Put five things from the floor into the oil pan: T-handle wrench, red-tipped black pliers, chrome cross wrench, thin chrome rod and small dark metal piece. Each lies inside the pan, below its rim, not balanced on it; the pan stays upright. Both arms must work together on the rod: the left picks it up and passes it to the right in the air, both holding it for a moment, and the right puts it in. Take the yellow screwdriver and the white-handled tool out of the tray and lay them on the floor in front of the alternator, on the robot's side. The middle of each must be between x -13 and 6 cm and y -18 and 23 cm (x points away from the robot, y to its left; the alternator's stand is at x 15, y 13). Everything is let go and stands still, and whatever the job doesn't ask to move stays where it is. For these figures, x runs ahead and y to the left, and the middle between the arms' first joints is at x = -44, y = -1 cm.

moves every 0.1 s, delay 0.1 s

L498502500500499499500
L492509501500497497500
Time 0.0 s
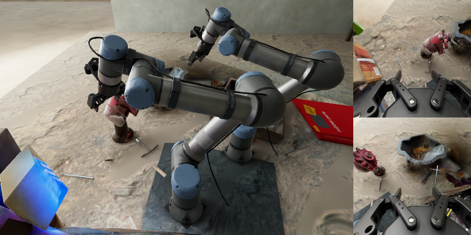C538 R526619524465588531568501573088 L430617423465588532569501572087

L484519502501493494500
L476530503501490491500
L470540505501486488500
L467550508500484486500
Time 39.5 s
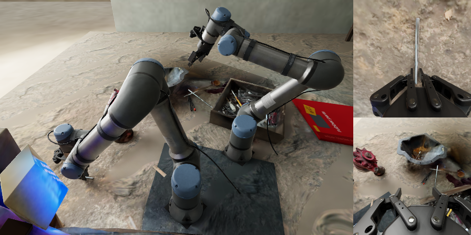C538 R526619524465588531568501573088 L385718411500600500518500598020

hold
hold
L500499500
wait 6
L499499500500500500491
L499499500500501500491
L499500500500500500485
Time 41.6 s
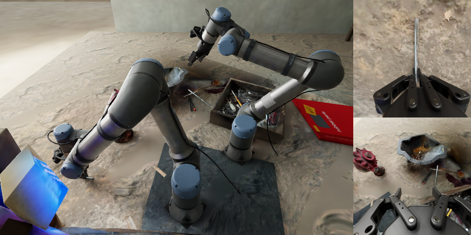C538 R526619524465588531568501573088 L385718411500600500518500598009

L533468509
L540464512
L546461515502502500491
L548461515503504499491
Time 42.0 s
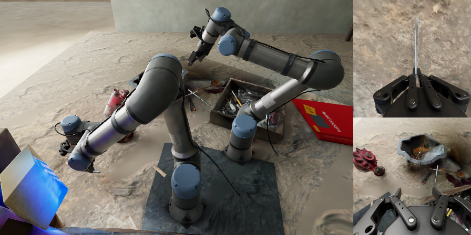C538 R526619524465588531568501573088 L397707414500600500518500598009

L549461516505506499491
L550461517504506499491
L550462517505506499491
L550462518504506498491
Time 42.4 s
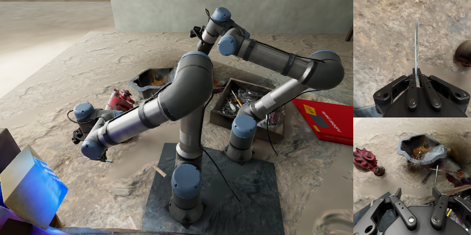C538 R526619524465588531568501573088 L414693420502600505525495597009

L550462518504506498491
L550462518504506499491
L550462518505506499491
L551463518505506499491
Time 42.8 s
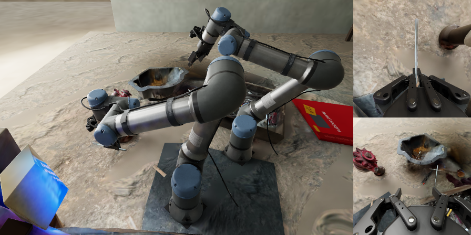C538 R526619524465588531568501573088 L432679426504599510531489594009

L551463518504506498491
L550462518504506498491
L550462518504505498491
L550463518504505498491
